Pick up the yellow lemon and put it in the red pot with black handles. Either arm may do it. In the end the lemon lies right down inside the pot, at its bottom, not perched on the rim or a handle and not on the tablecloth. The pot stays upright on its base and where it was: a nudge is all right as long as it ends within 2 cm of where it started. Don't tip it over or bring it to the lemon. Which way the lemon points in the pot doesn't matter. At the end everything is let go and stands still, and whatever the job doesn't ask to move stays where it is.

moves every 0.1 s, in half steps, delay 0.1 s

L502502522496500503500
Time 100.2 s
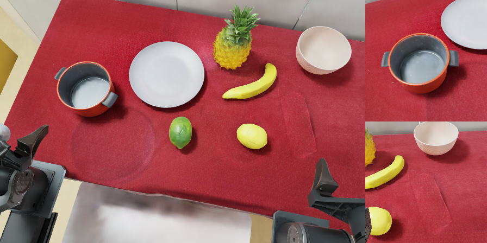C570 R574618269516547587598503480100 L424612290529557577589513456100

L505506542493500505500
L510512579488502510500
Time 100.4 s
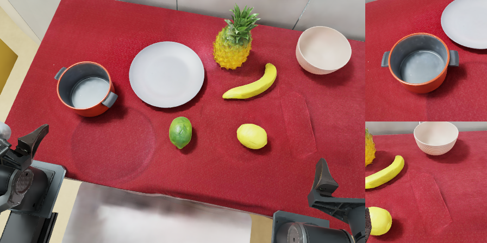C570 R574618269516547587598503480100 L424612291529559576589513456100

L513514607486504513500
L535520628482516515500
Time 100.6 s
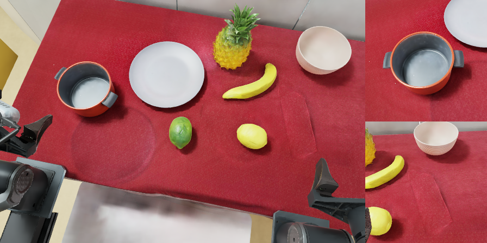C570 R574618269516547587598503480100 L424613298527563573588515454100

L555524636483526517500
L590524618485542521500
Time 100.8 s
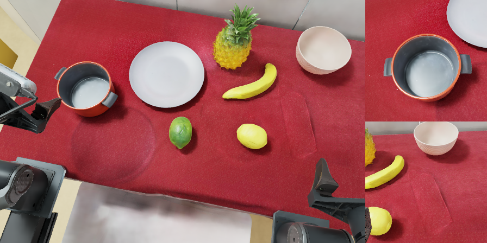C570 R574618269516547587598503480100 L427616308527570567585516450100

L619522598487554521500
L642522568489560518500
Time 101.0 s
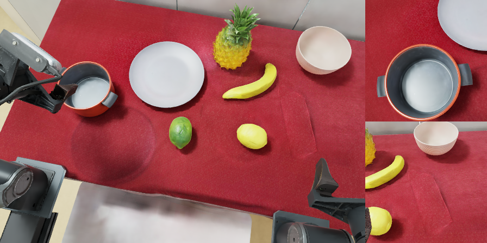C570 R574618269516547587598503480100 L435618318530575558577517438100

L649524548491562518500
L655526523493562518500
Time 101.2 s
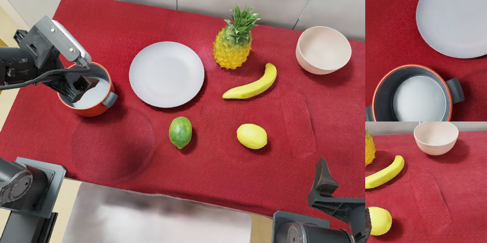C570 R574618269516547587598503480100 L446620325535580549563519425100

L658528508493560516500
L658526488493558516500
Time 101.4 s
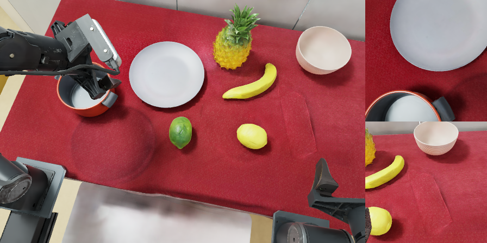C570 R574618269516547587598503480100 L459623327539584539547519414100

L656528476495556515500
L651530459495554515500
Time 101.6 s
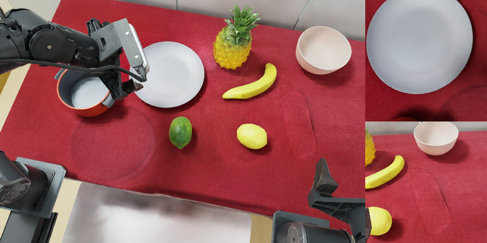C570 R574618269516547587598503480100 L473625327541586531531519407100

L645534446495554517500
L639534435495552517500
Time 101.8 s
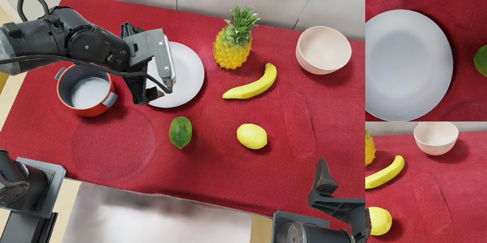C570 R574618269516547587598503480100 L486628324542588523515518403100

L636536429495552517500
L631538426495550519500
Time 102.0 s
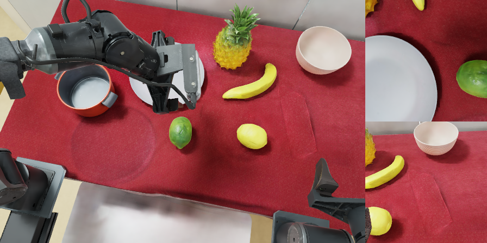C570 R574618269516547587598503480100 L498631319541590515500517401100

L631542424495550519500
L627550426496548521500
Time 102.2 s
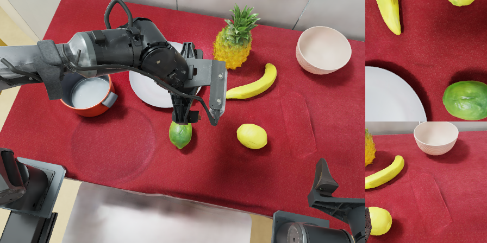C570 R574618269516547587598503480100 L510634314538592508484515402100

L626556431494546523500
L612562447494538523500
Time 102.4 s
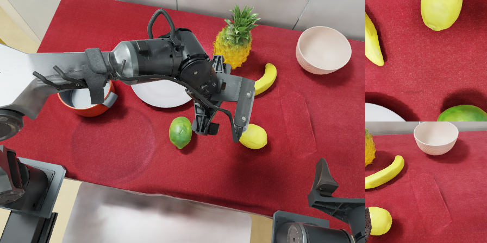C570 R574618269516547587598503480100 L523638308534594502470513405100

L597566464496532523500
L566560482497522519500
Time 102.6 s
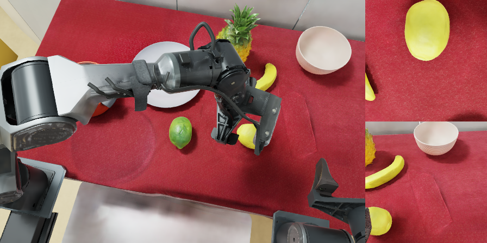C570 R574618269516547587598503480100 L533643304528596497460509409100

L539554493497516517500
L516532497498510511500
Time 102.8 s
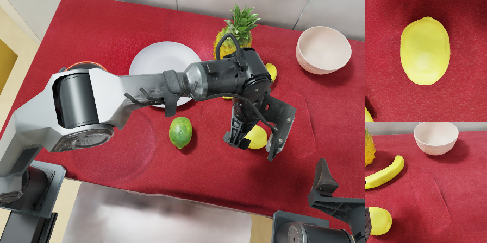C570 R574618269516547587598503480100 L539648303524597495455507411100

L504512497499506506500
hold
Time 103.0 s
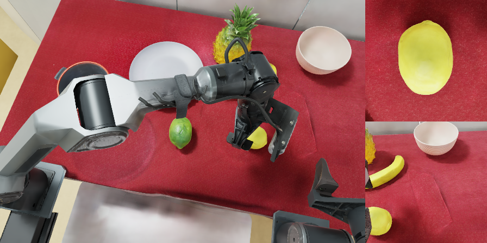C570 R574618269516547587598503480100 L541652303520598494452504412100

L500496498
hold
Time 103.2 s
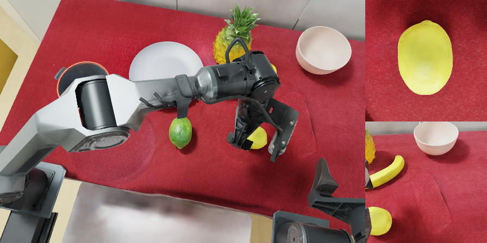C570 R574618269516547587598503480100 L541652303520598493451504413100

hold
hold
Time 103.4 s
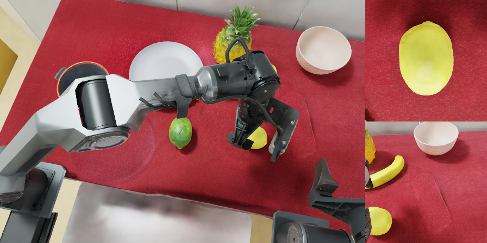C570 R574618269516547587598503480100 L541652304520598494451504413100

hold
hold
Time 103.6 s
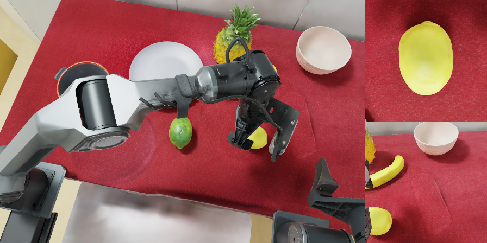C570 R574618269516547587598503480100 L541652304520598493451504413100

hold
hold
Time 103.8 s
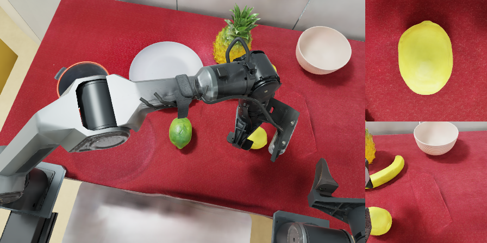C570 R574618269516547587598503480100 L541652303519598493451504413100

L508522497
L513542496500500498500
L521566492501500496500
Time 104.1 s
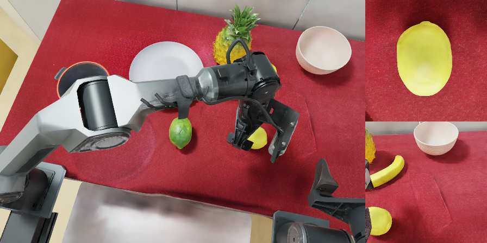C570 R574618269516547587598503480100 L541653303519598493451504413100

L525578493
L523572494
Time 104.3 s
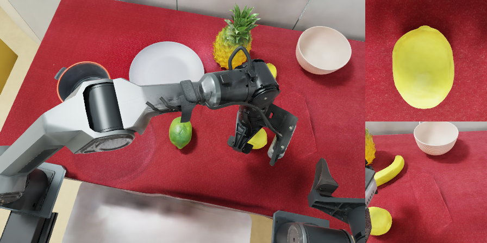C570 R574618269516547587598503480100 L543658302520598494451504413100

L518560497
L512538500
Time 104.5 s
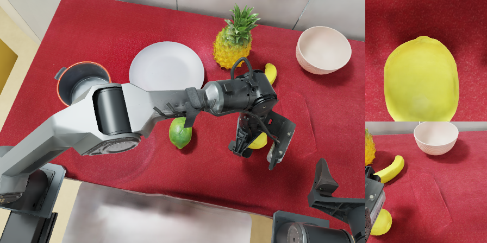C570 R574618269516547587598503480100 L544665302519598494450504413100

L511520502
L511506502501498496460
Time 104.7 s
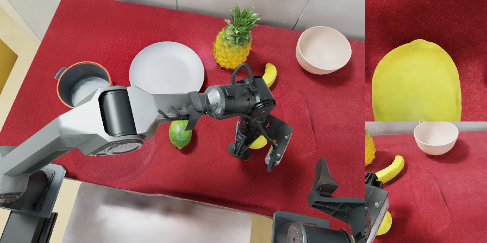C570 R574618269516547587598503480100 L544669301519598493450504413100

L511500502501498496460
L509498503499500496460
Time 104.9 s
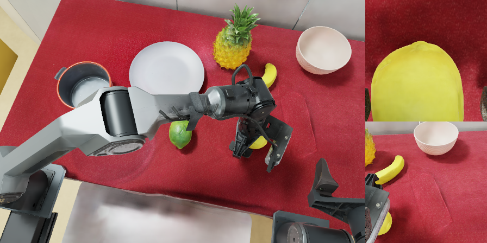C570 R574618269516547587598503480100 L545669301519598494450504413076

L507498503499498496460
L506498501499498496460
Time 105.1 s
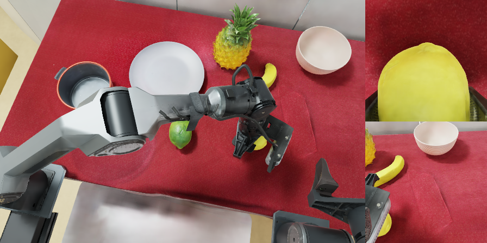C570 R574618269516547587598503480100 L545669301519598494450504413056

L504498501499498496460
L504498501500498498460
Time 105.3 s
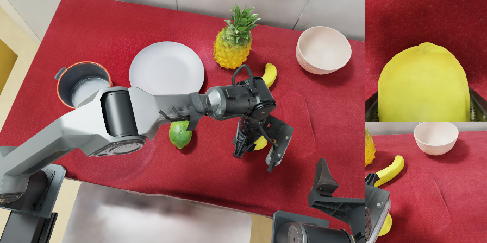C570 R574618269516547587598503480100 L545669302520598494450505413055

L502498502500500498460
hold
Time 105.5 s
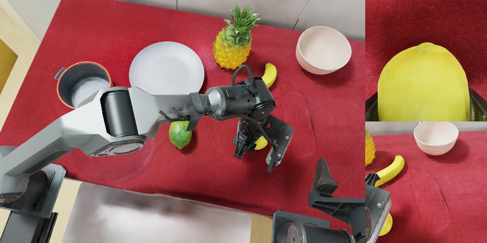C570 R574618269516547587598503480100 L545669302520598494450505413055

hold
hold
hold
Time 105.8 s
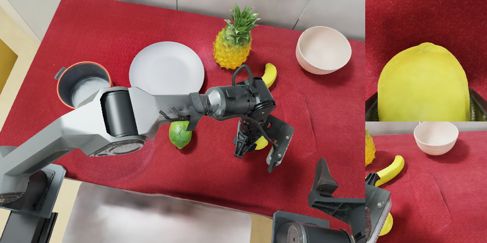C570 R574618269516547587598503480100 L546669302521598494450505413055

hold
L494478499
L488456502
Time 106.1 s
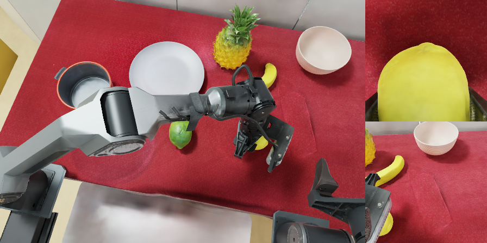C570 R574618269516547587598503480100 L546669302521598494450505413055

L469422508502504502490
L450398513505510505490
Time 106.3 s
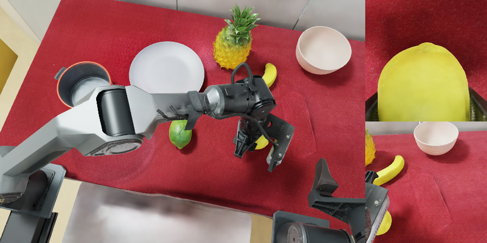C570 R574618269516547587598503480100 L545666302522597494450506413055

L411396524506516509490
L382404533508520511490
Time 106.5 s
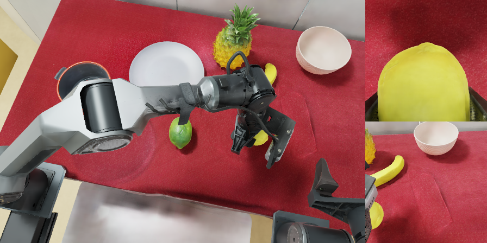C570 R574618269516547587598503480100 L541657302521598494448506415055

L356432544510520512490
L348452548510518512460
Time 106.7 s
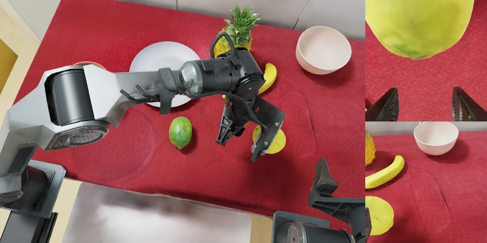C570 R574618269516547587598503480100 L531648305518598494443505418031

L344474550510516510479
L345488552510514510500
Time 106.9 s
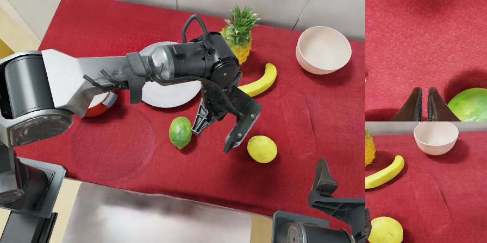C570 R574618269516547587598503480100 L518644308515599495439505421002

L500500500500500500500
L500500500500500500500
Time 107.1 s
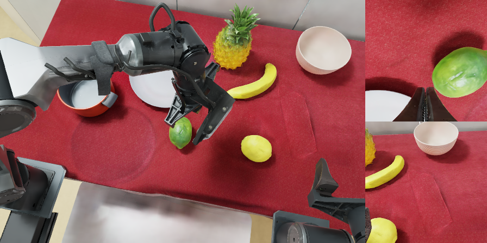C570 R574618269516547587598503480100 L508643311513599496437505422000

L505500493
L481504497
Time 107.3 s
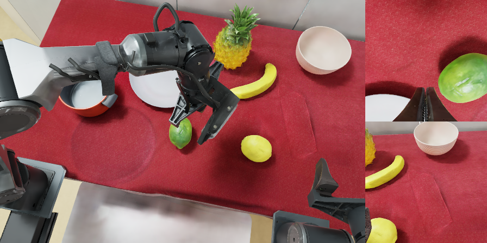C570 R574618269516547587598503480100 L510642311514599496438506422000

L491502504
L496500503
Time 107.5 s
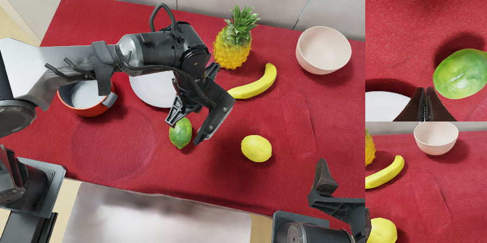C570 R574618269516547587598503480100 L509643311513599496437505422000

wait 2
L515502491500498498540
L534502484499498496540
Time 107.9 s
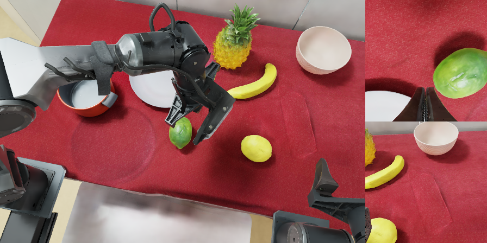C570 R574618269516547587598503480100 L509643311513599496438505422006

L563500468496494491540
L589502452494490487540
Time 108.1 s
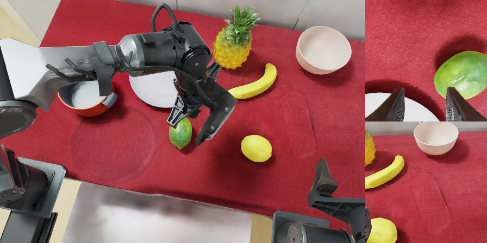C570 R574618269516547587598503480100 L511642310515599496438506422038

L611504437489486484540
L626506431489484482538
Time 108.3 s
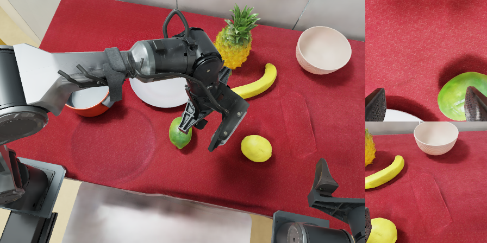C570 R574618269516547587598503480100 L518642306518598495440507420069

L621514436487482482522
L609522442487482484508
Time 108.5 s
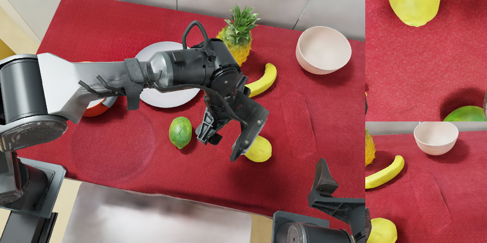C570 R574618269516547587598503480100 L527643301523597493443508418094

L580532459488484488500
L556536472490486490500
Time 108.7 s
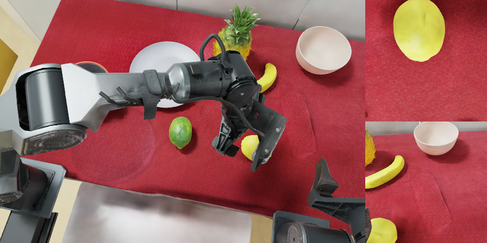C570 R574618269516547587598503480100 L535645297527596491447507415098

L532526484493490493500
L521512492497494494500
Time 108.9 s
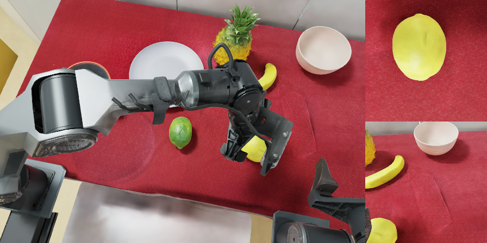C570 R574618269516547587598503480100 L539648295529595490450506414098

L513506494
L509504494
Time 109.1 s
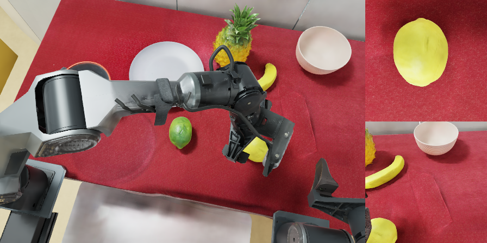C570 R574618269516547587598503480100 L539649295530595490451506413098

L509504492
L507504493
